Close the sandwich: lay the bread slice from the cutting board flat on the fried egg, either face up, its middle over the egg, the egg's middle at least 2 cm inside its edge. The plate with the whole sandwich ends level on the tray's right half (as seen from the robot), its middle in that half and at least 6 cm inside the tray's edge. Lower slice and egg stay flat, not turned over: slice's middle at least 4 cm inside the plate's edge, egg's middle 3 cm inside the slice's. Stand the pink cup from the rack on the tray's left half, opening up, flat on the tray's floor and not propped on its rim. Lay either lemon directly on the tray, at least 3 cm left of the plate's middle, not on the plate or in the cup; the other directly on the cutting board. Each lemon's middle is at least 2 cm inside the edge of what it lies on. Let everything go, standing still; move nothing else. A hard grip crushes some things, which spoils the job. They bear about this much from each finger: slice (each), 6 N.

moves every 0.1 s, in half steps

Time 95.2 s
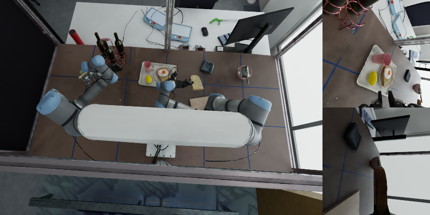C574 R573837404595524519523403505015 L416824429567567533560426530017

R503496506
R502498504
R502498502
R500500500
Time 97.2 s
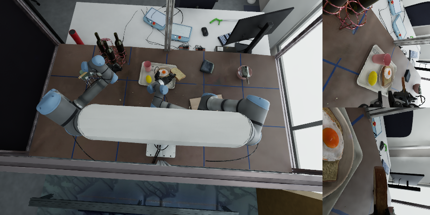C574 R537859435573533560523406524015 L416824429567567533560426530017

R332534577510442497500
R346522562511448495500
R365510548513456494500
R387504535513462494500
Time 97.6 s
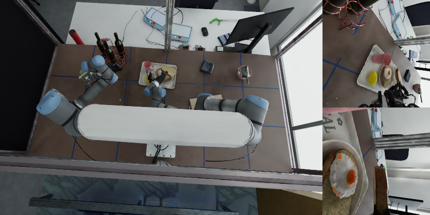C574 R515863445556529578516404524015 L416824429567567533560426530017

R410498524512470497500
R435498515510478497500
R459498509506486497500
R476498503504492500500
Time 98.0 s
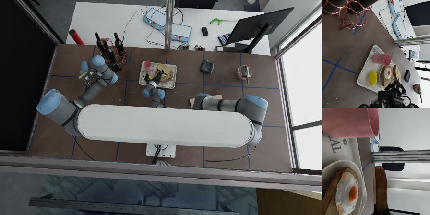C574 R507862447548525584512403522015 L416824429567567533560426530017

R488500499
R492500499
R496500498
hold
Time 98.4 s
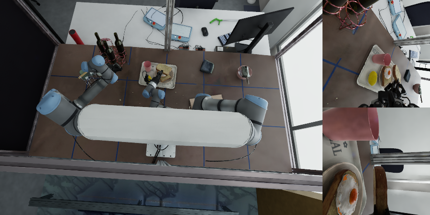C574 R505862447547524585512403521015 L416824429567567533560426530017

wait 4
R498512498
R496538496502502498500
R495560493506502495500
R497564490506500495500
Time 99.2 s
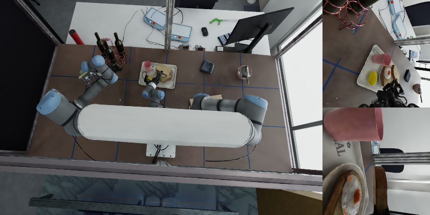C574 R505866447547523585511403520015 L416824429567567533560426530017

R497552492506500497500
R499534494
R500518496
R500508498
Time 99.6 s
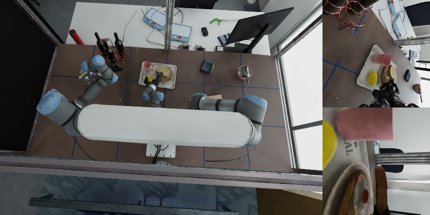C574 R505871446547521586510402519015 L416824429567567533560426530017

R500504500
hold
hold
hold
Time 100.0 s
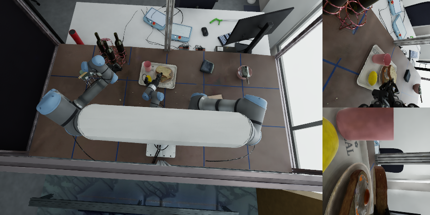C574 R505871446547521586510402518015 L416824429567567533560426530017

R502504502485500508525
R502510504472500515525
R505516506458500521525
R509520509449500526525
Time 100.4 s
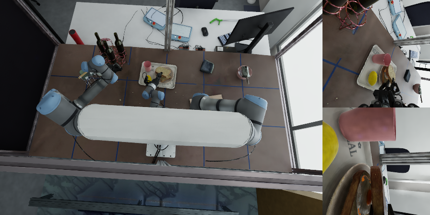C574 R504872446546531583515405527034 L416824429567567533560426530017

R506520503451500526512
R504518500455500525500
R496512486466500518500
R491508477477500513500
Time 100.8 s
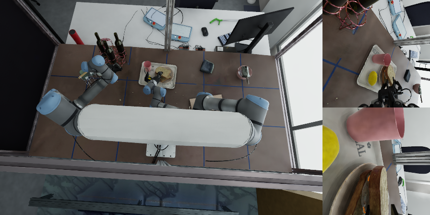C574 R504874446542549576524413543040 L416824429567567533560426530017

R486506467487500506500
R486504463492500503500
R481482458
R478458452
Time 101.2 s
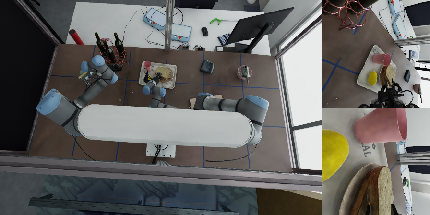C574 R502874442541554573526416548040 L416824429567567533560426530017

R474424445
R471396437
R466382427
R461374420
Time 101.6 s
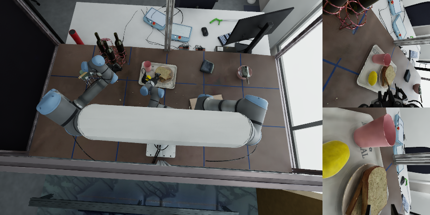C574 R498863435541555573526416548040 L416824429567567533560426530017

R455368406
R450362397
R460394416
R473426441
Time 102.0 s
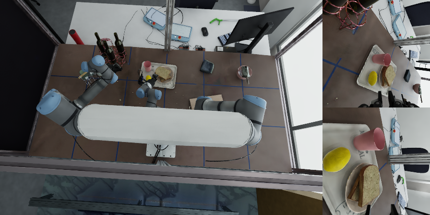C574 R492848424541555573526416548040 L416824429567567533560426530017

R484454466
R494476483
R497488492
R500494496
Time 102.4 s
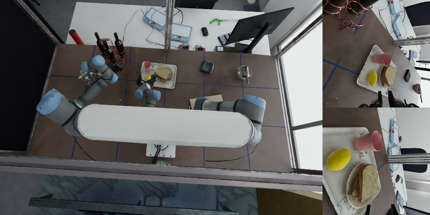C574 R491844421541555573526416548040 L416824429567567533560426530017

hold
hold
R502504504
R502504504
R502504504
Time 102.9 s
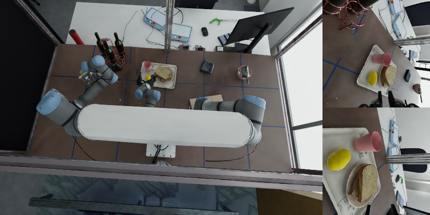C574 R490843420541555573526416548040 L416824429567567533560426530017

R502504504
R502504502
R502504502
hold
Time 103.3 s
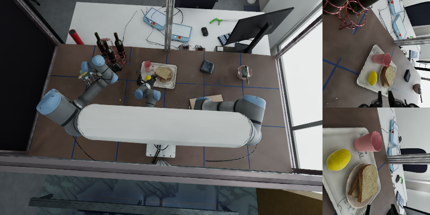C574 R490843421541555573526416548040 L416824429567567533560426530017

hold
hold
hold
hold
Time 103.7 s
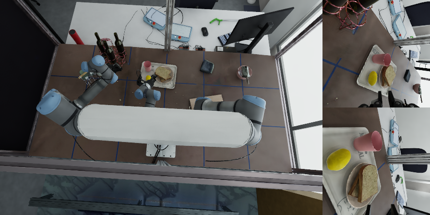C574 R491844421541555573526416548040 L416824429567567533560426530017

hold
hold
hold
hold
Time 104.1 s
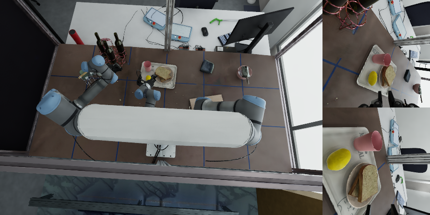C574 R491844421541555573526416548040 L416824429567567533560426530017

hold
hold
hold
hold
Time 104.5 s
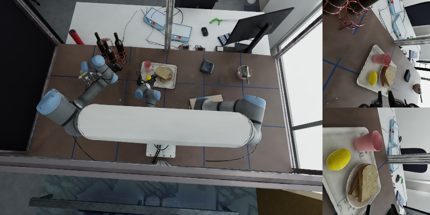C574 R491844421541555573526416548040 L416824429567567533560426530017

done
